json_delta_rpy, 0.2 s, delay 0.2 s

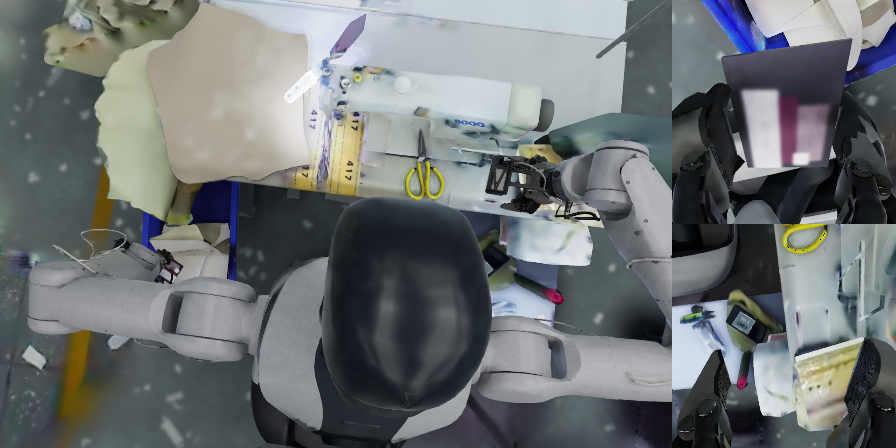R 319 -267 566, 3 37 -93, 100 -9 0, 84. L 30 568 151, -2 11 -99, 91 -40 -7, 62. Camera 121 60 1516, 7 2 -100, 14 -99 -1

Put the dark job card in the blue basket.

{"left": {"position": {"x": -13.8, "y": 7.5, "z": -42.4}, "rotation": {"roll": 2.8, "pitch": -1.4, "yaw": 9.1}, "grip": 0.18}}
